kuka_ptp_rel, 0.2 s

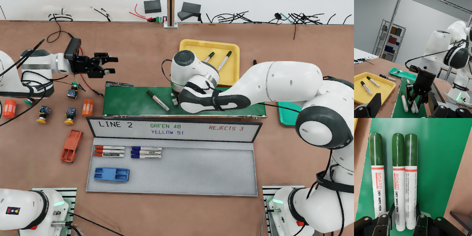R joints 21 37 28 -99 -23 131 137, 461 -40 88, 0 0 -100, -98 -22 0, 34. L joints -5 26 3 -119 -92 90 125, 547 228 257, -1 -100 0, -94 1 35, 76. Camera 7 3 1092, 34 -3 -94, -1 -100 3

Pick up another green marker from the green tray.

R: PTP_REL {A1 -0.27, A2 -0.43, A3 0.29, A4 -0.09, A5 0.17, A6 -0.28, A7 -0.57}
R: GRIP(46.7)
L: PTP_REL {A1 -0.72, A2 -0.09, A3 -0.64, A4 0.10, A5 -0.96, A6 1.07, A7 -0.15}
L: GRIP(76.1)
